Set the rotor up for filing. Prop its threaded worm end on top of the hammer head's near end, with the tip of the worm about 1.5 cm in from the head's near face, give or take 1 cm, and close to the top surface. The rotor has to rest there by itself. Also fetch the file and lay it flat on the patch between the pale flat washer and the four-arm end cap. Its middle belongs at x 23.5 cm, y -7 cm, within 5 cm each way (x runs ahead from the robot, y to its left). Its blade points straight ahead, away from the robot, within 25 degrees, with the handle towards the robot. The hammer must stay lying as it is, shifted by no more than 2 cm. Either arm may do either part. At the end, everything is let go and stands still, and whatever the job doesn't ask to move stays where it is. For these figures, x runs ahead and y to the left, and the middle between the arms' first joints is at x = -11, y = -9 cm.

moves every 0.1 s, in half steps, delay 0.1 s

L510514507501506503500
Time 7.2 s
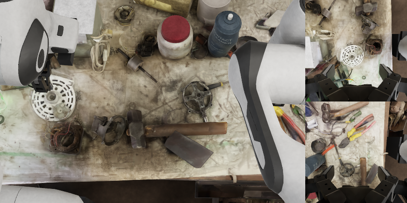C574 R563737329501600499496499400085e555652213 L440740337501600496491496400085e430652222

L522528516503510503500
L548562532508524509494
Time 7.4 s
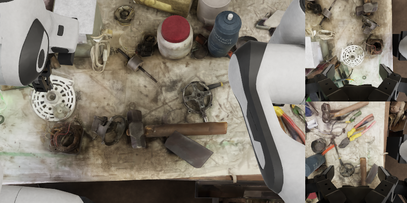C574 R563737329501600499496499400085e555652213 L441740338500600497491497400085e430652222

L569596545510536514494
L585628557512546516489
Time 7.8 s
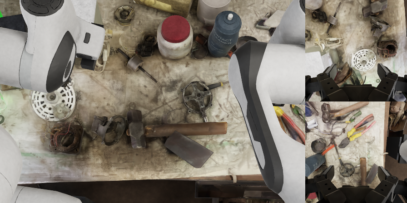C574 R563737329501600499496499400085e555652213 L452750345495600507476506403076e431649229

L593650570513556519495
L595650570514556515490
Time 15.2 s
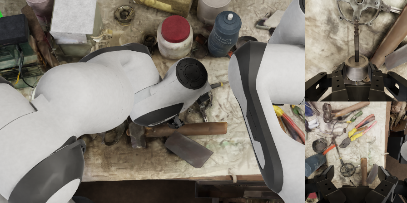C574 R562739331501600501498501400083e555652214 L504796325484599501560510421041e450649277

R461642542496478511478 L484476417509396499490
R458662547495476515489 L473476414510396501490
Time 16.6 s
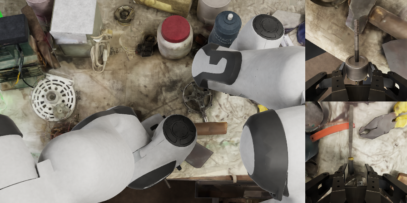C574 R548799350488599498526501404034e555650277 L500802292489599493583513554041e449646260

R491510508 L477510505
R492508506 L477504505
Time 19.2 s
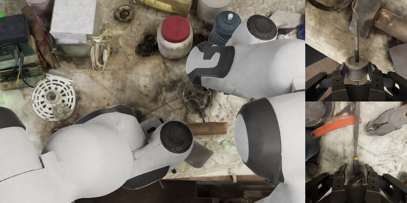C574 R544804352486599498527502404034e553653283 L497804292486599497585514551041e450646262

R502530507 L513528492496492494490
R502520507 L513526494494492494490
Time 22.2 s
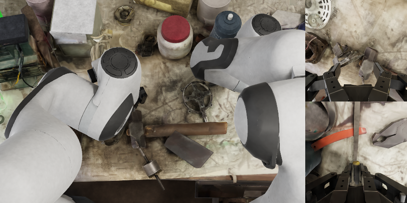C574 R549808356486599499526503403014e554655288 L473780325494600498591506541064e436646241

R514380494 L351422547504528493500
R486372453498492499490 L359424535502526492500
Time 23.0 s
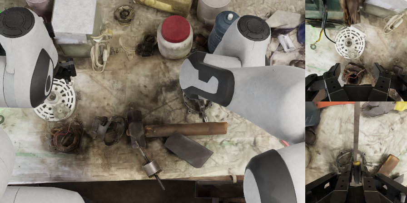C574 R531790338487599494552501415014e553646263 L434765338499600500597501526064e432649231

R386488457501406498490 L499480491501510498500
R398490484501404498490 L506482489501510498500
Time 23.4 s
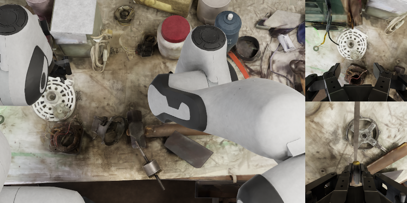C574 R515788334490599491583503445014e551646261 L433764339499600500597501525064e432649231

R413524516497416497490 L506484489501510498500
R433546512495434496490 L506484489501506498500
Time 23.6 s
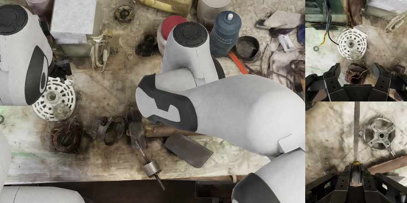C574 R508788335492599490594504466014e549646264 L433764338499600500597501523064e432649231

R451562509496450494490 L506486494
R473560506496470494490 L506492496
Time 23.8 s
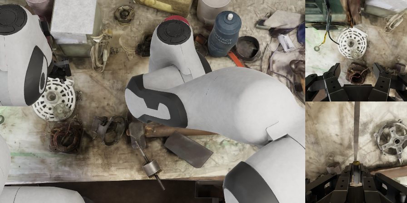C574 R502792336495599488599503485014e545648270 L433762337499600500598501522064e432649229

R487552506499482496490 L507498498
R494532504501490498490 L507504498
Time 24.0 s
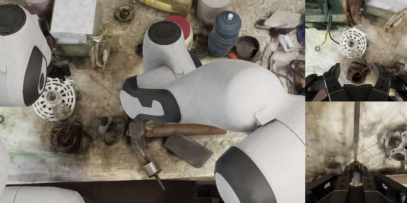C574 R501795336496599486599502489014e544650274 L433762337499600500598501521064e432650228

R499514504501494498490 L507508498
L507508498
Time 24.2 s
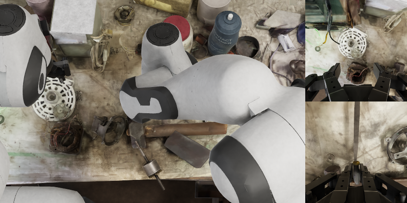C574 R500798336496599486600502491014e543651277 L433761337499600500598501521064e432650227

R501494503 L505508497
R502494501 L505508497
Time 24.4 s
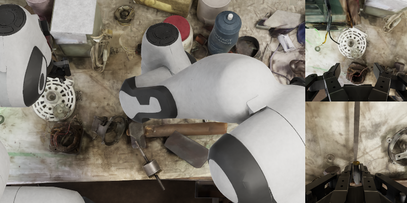C574 R500799337496599486600503491014e542652277 L433762337499600500598501521064e432650227

R503496499 L504506499
R503496499 L504504501
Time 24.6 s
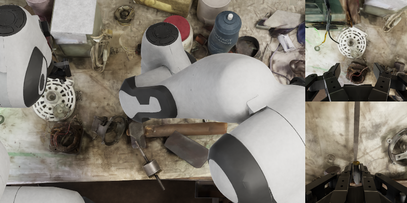C574 R500799337496599486600503492014e542652277 L433762337500600500598500521064e432650227

R503496499 L501502503
R503496499 L501502504
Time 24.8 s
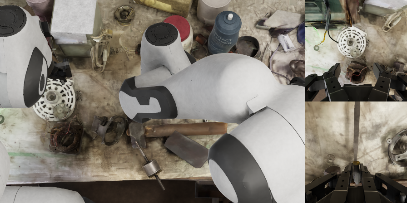C574 R500799337497599486600502493014e542652277 L434762337500600500598500521064e432650227

R503496499
R503496499
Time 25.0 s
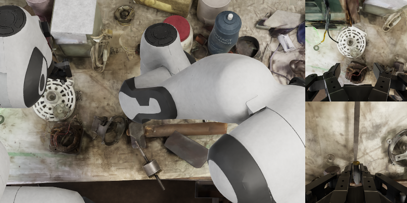C574 R500799337497599486600502493014e542652277 L434762337500600500598500521064e432650227

R503496499
R501496498
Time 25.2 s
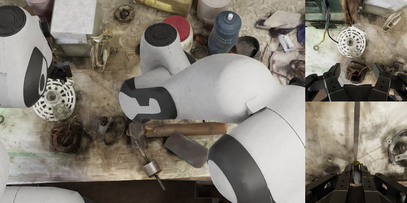C574 R500799337497599486600502493014e542652277 L434762337500600500598500521064e432650227

R501496498
R501496498
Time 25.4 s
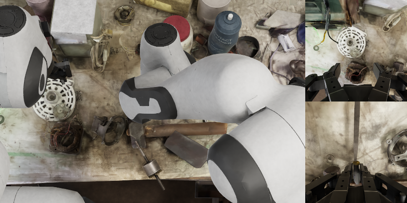C574 R500799337497599486600502493014e542651277 L434762337500600500598500521064e432650227

R501496498
R501496496
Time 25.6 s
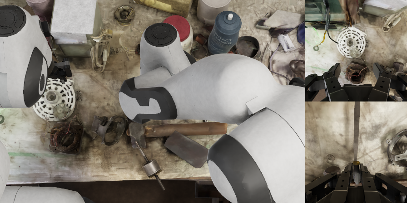C574 R500798337497599487600502493014e542651277 L434762337500600500598500521064e432650228

R501498496
hold
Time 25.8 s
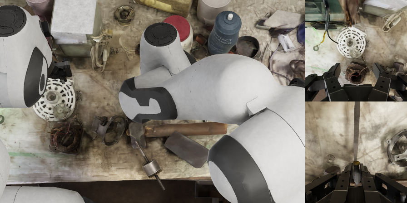C574 R500798337497599487600502493014e542651277 L434762337500600500598500521064e432650228

hold
hold
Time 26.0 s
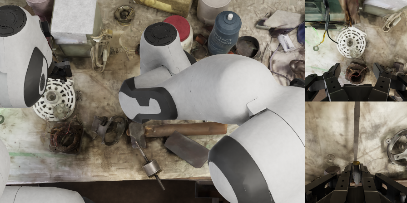C574 R500798337497599486600502493014e542651277 L434763337500600500598500521064e432650228

hold
R500516500
R499530502
R499546502
R497560501
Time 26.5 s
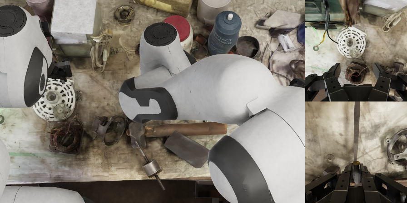C574 R500799336498599486600501493014e542652277 L434763337500600500598500521064e432650228

R497562503
R496558505
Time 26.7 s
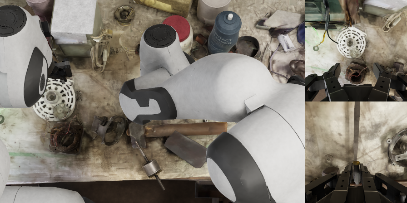C574 R501801336498599486600501493014e542652279 L434763337500600500598500521064e432650228

R496548507
R495538509
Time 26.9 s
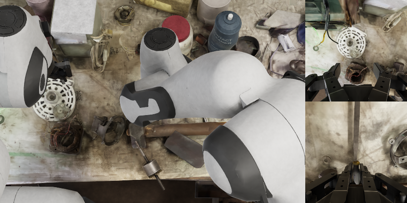C574 R501805335498599485600501493014e541654281 L434763337500600500598500521064e432650228

R494528511
R494522513
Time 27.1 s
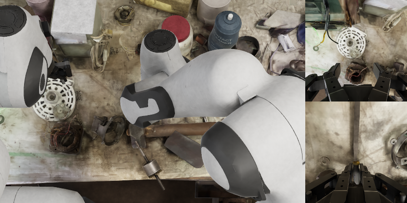C574 R501806335498599485600501493014e540654282 L434762337500600500598500521064e432650228

R494520513
R494520513
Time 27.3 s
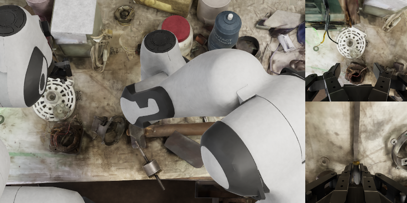C574 R501806336498599486600501493014e540654283 L434762337500600500598500521064e432650228

R494518511
R496516507
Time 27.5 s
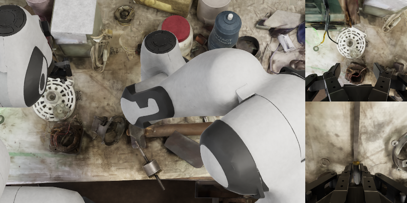C574 R501807336498599486600501493014e540655284 L434762337500600500598500521064e432650228

R496510507
R496502505
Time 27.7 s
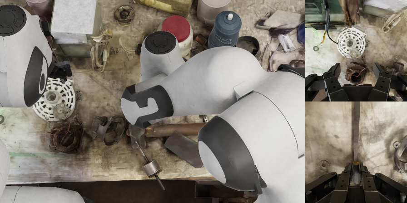C574 R500808336498599486600501493014e539656285 L434762337500600500598500521064e432650228

R497498503500500500520
R500498500500500500520
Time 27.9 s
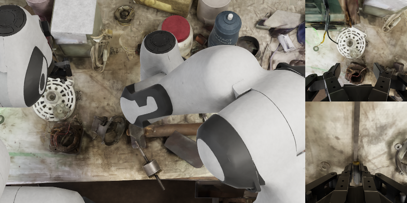C574 R500808337497599487600502493014e539656285 L434762337500600500598500521064e432650228

R501476498500500500520
R503454497500500500510
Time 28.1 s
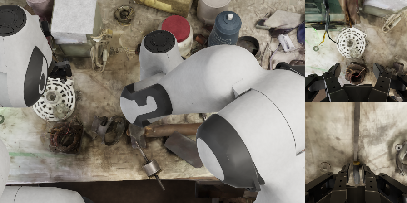C574 R500808337497599487600502493029e539656285 L434762337500600500598500521064e432650228

R503410497
R504366493
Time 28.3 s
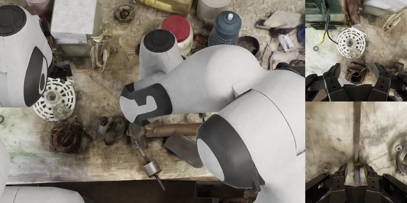C574 R499806338497599487600502493034e540655283 L434762337500600500598500521064e432650228

R506348489
R507348485
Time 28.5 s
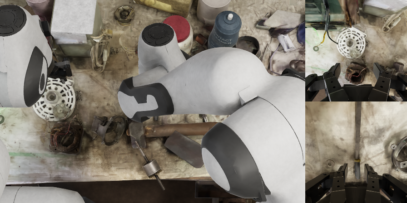C574 R499797339498599486600501493034e542652278 L434762337500600500598500521064e432650228

R509378480
R507412477
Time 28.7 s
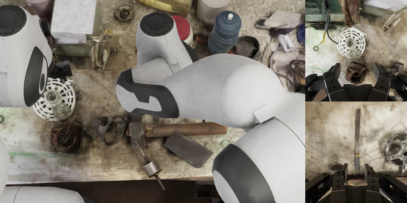C574 R499789340499599487600501494034e544649272 L434762337500600500598500521064e432650228

R506452475
R504478474
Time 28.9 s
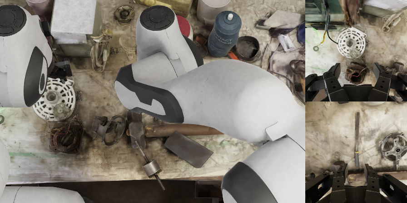C574 R500782340499599489600501494034e546647267 L434762337500600500598500521064e432650228

R504492474
R504494474
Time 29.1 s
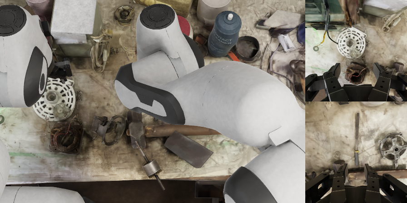C574 R500781340499599489600501494034e547647266 L434762337500600500598500521064e432650228

R504494474
R505494478
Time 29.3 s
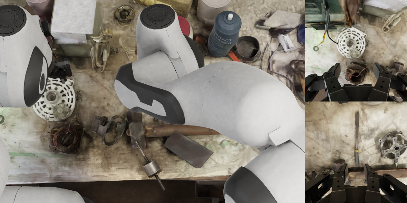C574 R499782339498599487600501493034e547647266 L434762337500600500598500521064e432650228

R507492485
R507490492
